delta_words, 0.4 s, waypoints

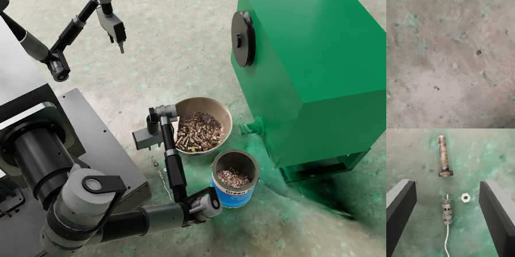R -165 1132 692, -9 98 17, 92 1 39, 35. L -348 962 1128, 1 100 1, 62 0 -79, 82. Camera 1294, 0 82 57, 100 0 0

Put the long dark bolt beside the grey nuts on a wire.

R right 6 up 23 away 3 ccw 1 tipright 1 open 1 L right 0
